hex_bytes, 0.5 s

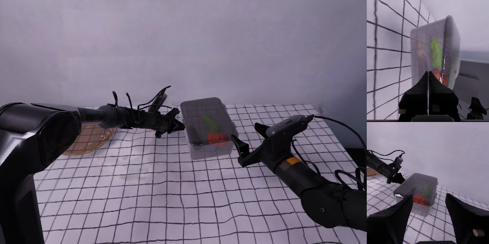R 170 364 298, -34 25 91, 90 -18 39, 71. L -16 474 427, 76 56 32, 56 -82 12, 0. Camera 549, -2 72 69, 100 2 0

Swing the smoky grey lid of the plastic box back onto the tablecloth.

83A82C7E38008008004D8819906754800800800FFF
